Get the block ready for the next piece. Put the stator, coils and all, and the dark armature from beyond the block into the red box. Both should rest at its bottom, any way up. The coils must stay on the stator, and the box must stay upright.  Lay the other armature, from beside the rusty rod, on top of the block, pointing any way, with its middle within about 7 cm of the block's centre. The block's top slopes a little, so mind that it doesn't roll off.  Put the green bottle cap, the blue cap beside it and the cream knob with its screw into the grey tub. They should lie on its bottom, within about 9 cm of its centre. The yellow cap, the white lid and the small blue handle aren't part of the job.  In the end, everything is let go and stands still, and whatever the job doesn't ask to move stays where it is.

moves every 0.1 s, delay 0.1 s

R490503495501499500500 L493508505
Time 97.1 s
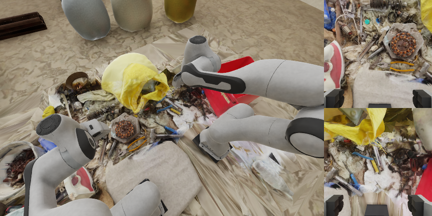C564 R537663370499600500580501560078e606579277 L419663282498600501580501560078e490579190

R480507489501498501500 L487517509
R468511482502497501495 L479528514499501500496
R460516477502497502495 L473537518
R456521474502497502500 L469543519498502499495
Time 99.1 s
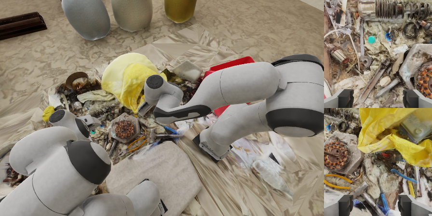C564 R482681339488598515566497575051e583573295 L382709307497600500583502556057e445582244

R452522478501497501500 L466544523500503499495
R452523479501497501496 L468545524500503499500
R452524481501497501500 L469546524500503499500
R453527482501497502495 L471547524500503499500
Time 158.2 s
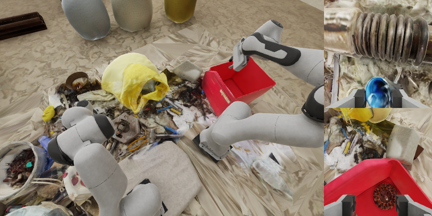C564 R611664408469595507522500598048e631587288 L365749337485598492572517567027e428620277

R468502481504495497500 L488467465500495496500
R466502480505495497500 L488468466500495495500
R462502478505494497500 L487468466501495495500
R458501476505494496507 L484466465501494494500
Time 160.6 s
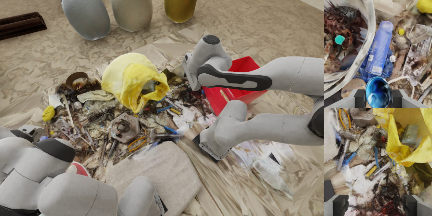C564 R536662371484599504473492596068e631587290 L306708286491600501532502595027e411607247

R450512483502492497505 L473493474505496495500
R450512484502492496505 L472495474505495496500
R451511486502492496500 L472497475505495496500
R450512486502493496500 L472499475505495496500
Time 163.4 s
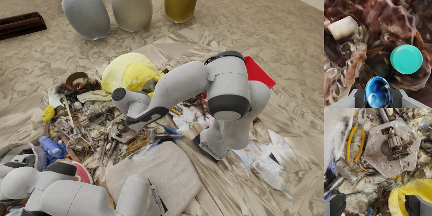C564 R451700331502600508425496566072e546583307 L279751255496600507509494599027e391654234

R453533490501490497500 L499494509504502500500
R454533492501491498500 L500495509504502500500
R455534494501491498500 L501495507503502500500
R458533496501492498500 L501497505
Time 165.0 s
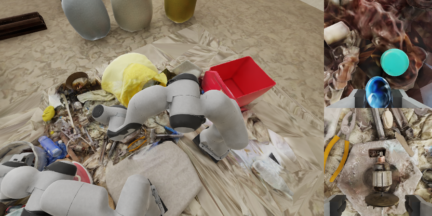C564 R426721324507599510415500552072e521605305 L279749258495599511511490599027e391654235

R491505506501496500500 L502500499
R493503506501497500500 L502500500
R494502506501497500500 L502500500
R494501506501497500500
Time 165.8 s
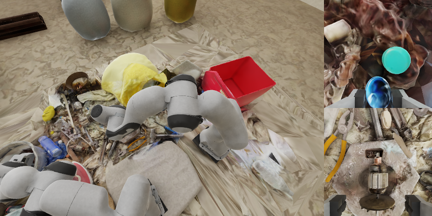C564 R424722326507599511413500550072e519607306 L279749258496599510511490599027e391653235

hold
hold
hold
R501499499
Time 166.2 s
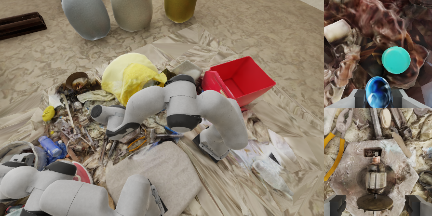C564 R423722326506599511413500549072e519607306 L279749258496599510511490599027e391653235

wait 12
L500500500500500500514
L500500500500500500510
L500500500500500500506
hold
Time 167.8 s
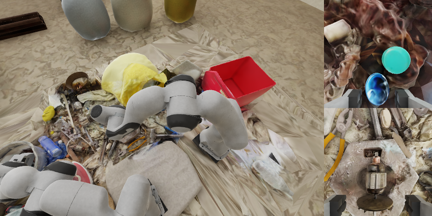C564 R423722326506599511413500549072e519607306 L279749258496599510511490599037e391653235

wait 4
L499498500
L499497500
L497484500
L495472500
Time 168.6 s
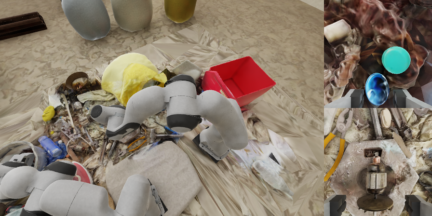C564 R423722326507599511413500549072e519607306 L279749258496599510511490599034e391653235

L495451500500500500506
L496436499500500499506
L501424499500500499507
L506419499499500499505
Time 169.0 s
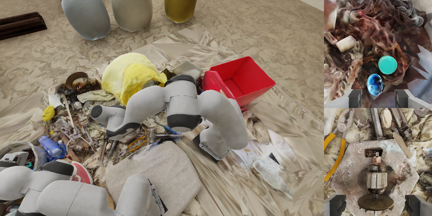C564 R423722326507599511413500549072e519607306 L276733258495599511512490599038e392644235

L514422501499500499507
L521426504499500499505
L531446510497500498506
L539462515495500498505
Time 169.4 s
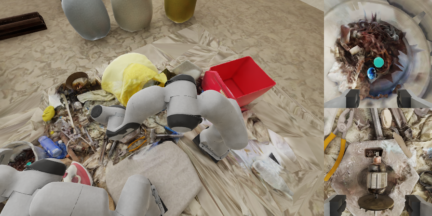C564 R424722326507599511413500549072e519607306 L278709260495599512512489599043e396628235

L533482511495499498500
L536494514493499498500
L536500515492499499500
L539502518492500500506
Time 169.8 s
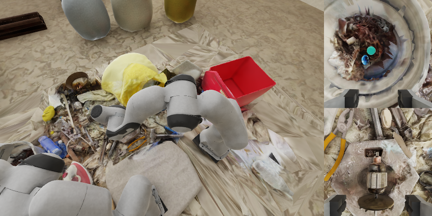C564 R424722326507599511413500549072e519607306 L289704265499600509512491599045e402616239

L541501522492500501506
L543500523492500502505
L543500522492500502500
L543503521492500502505
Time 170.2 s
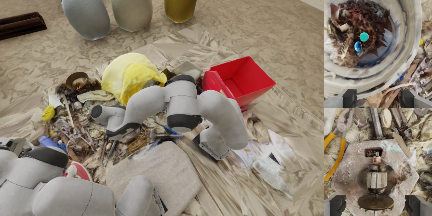C564 R424722326507599511413500549072e519607306 L301705273501600504511496599049e407609243

L542506519492501502505
L540511518492501503505
L538515518492501503500
L536520517492501503506
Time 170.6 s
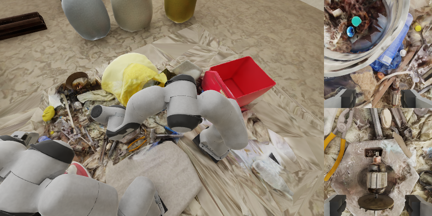C564 R424722326507599511413500549072e519607306 L314709280503600498511502599052e413604247

L535524517492501502505
L532527515492501503505
L530529514493502503500
L527531514493502503505
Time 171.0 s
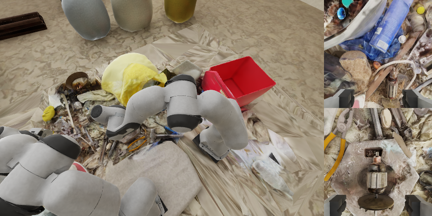C564 R424722326507599511413500549072e519607306 L325717285505600492511508599056e417603251

L526533514493502503500
L524535515493502503505
L522537516493502504500
L513529512494502504500
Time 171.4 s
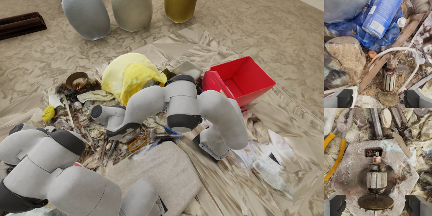C564 R424722326507599511413500549072e519607306 L336726289507599487512512599059e419604255

L510527512495502504500
L507524511495502504500
L507522510496502504500
L505520510496502504500
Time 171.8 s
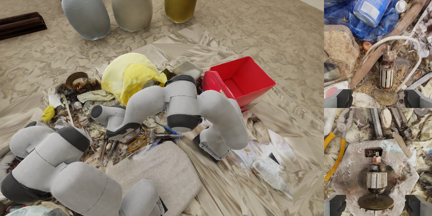C564 R424722326507599511413500549072e519607306 L341732291507598483512516598059e419606259

L504518509496503504506
L502516509497503504506
L500515508497503504500
L500514508497502505500
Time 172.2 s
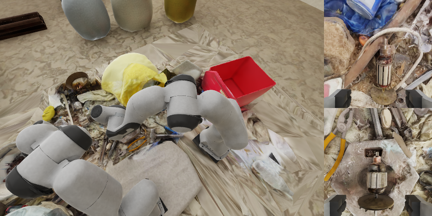C564 R424722326507599511413500549072e519607306 L344736292508598482512517598063e420608261

L499514508497502505500
L500514508497502505500
L500514508498503504500
L498512507498503504500
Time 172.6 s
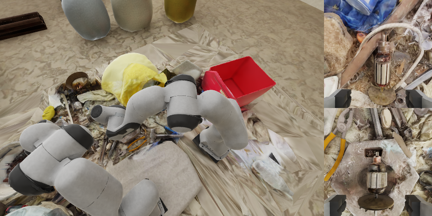C564 R424722326507599511413500549072e519607306 L346738293508598480512519597063e420609262

L496510506498502504500
L495508506499502504500
L494507506499502504500
L494506506499502504500
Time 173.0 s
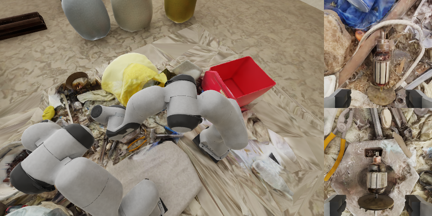C564 R424722326507599511413500549072e519607306 L346739293508598480512519597063e420609262

L494506506499502504500
L495506506499502504500
L497505506499502502500
L498504505
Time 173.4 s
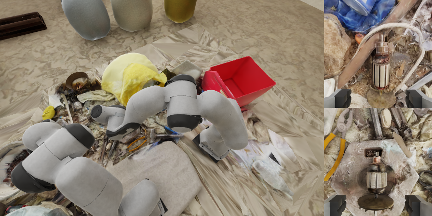C564 R423722326507599511413500549072e519607306 L345740294504598479513520597063e420610263

L498501503
L497500502
L497499501
L498499500
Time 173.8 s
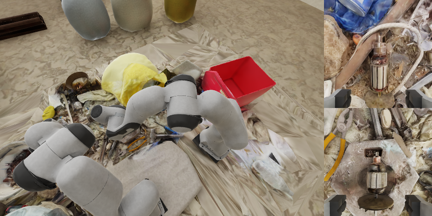C564 R423722326507599511413500549072e519607306 L345740295503598478514521597063e420611263

hold
hold
hold
hold
hold
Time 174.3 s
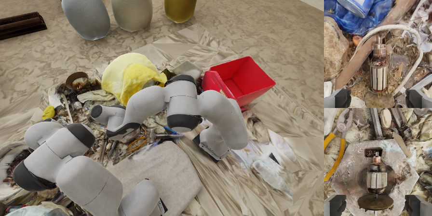C564 R423722326507599511413500549072e519607306 L345740295503598478514521597063e419611263

hold
hold
hold
hold
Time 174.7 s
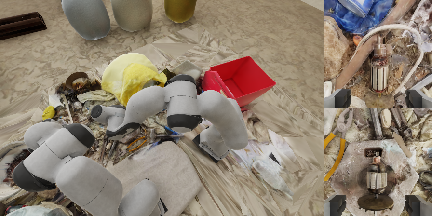C564 R423722326507599511413500549072e519607306 L345740295504598478514521597063e419611263

hold
hold
R500509500501501500500 L502509498500500502500
R500518501502501499500 L503518496501500503500
R500530501502502499500 L504528495501501504500
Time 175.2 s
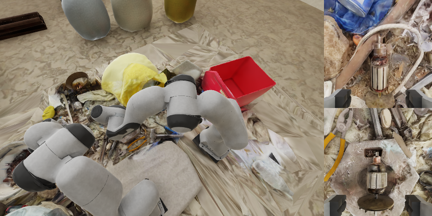C564 R424724326507599511413500550072e518608306 L345741294504597478514521597063e419612264

R500535502503502498500 L504533494501501505500
R498529502503501499500 L505528494501501505500
R496524502 L504524494501500504500
R494519503 L504520495501500503500
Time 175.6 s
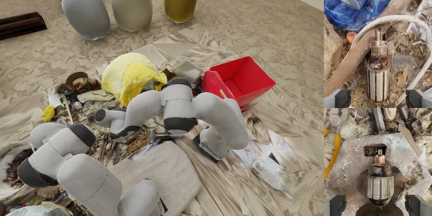C564 R426734326508599513414501551072e516612306 L346750293501598478514522597063e417616265

R493511503 L503512496502500503500
R493510504 L502511497502500503500
R493510503 L501511497
R494510503 L501511497
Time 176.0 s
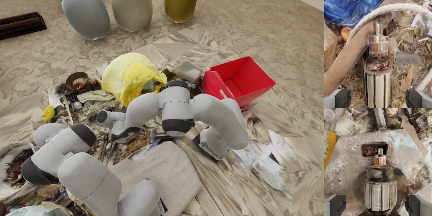C564 R426737326508599513414500551072e514615305 L346754292500598478514522597063e416619266

R494510503 L501511497
R494510503 L500509498
R494510504 L500508498
R494510504 L499507499
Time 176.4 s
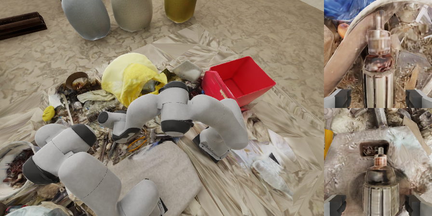C564 R426740326508599513414500551072e513617306 L347757291500598478514522597063e416620267

R494508504 L499506500
R494505503 L498504500
R493502503 L498503501
R493500502 L498502501
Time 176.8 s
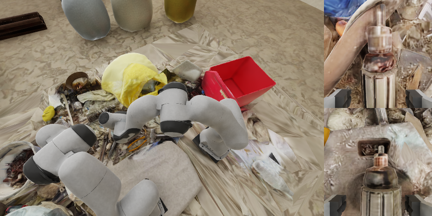C564 R426742327508599514414500551072e513618306 L347758291500598478514522597063e415621267

R493500502 L498501501
R494500502 L498501501
R495500502 L499502500
R497501502
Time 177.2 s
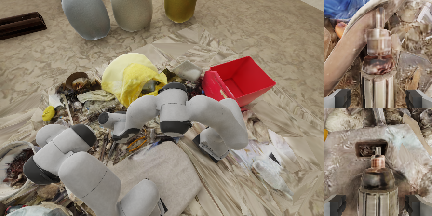C564 R425742327507599514414499551072e512618306 L346758291499598479514521597063e415621267

R499501502
hold
L502499499
R501499500 L501498499
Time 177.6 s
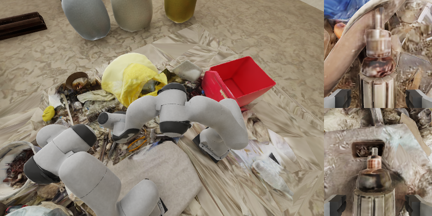C564 R424743327508599515414499551072e512619306 L346759291498598479514521597063e415622267

R501498500 L502498499
R501499499 L502498499
L502498499
L501498500
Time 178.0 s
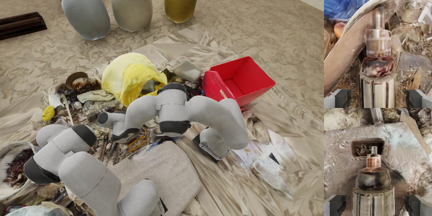C564 R424743328508599515414500551072e512619306 L346759291498598479514521597063e415622267

L501498500
L501498500
L501498500
L501498500
L501498500
L501498500
L501498500
L500498500
hold
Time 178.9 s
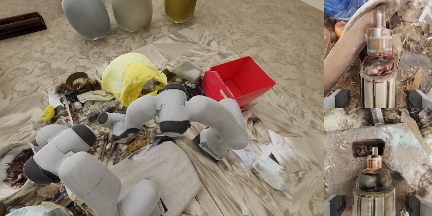C564 R424743327508599514414500551072e512619306 L346759291499598480513520597063e415621267

hold
hold
R501499500500500500460 L500500500499500499460
R501499500500500500460 L500500500499500499460
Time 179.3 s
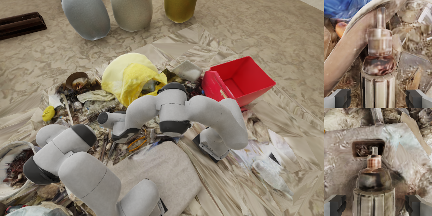C564 R424743327508599514414500551057e512619306 L346759291499598480513520597049e415621267

R501499500500500500460 L500500500499500499460
R502497498500501500460 L499500499499500499461
R502497498500501500460 L499500499499500499461
R502497498500501500460 L499500499499500499461
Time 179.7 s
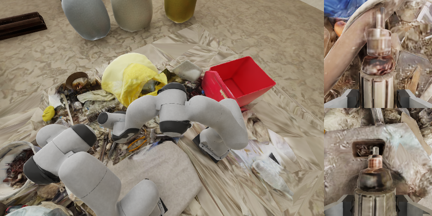C564 R424743327508599514414500551046e512619306 L347759291499598480513520597040e415621267

R502497498
R502497498
R502497498
R502497498
R502497498 L498500499
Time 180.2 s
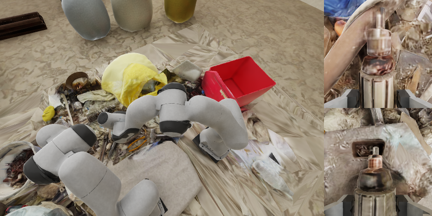C564 R424743327508599514414500552046e512619306 L347759291499598479513521597040e415621267

R502497498 L498500499
R502497499 L498500499
R502497499 L498500499
R501497500 L498500500
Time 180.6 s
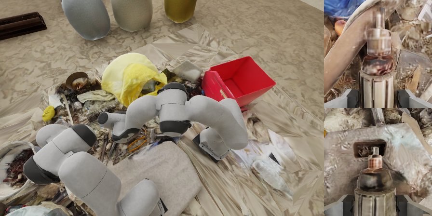C564 R425743327509599514414500552046e512619306 L347758291500598479513521597040e415621267

R500497501 L498500500
R499497501 L498500500
R498497501 L498500500
R497497501 L498500500
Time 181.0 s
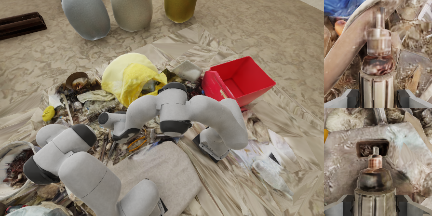C564 R426743327509599514415501552046e513618306 L347758291500598479513521597040e415621267

R497497501 L498500500
R497488501 L498500500
R498478501 L498500500
R502465501 L498500500
R508456501 L498500500
R511457501 L498500500
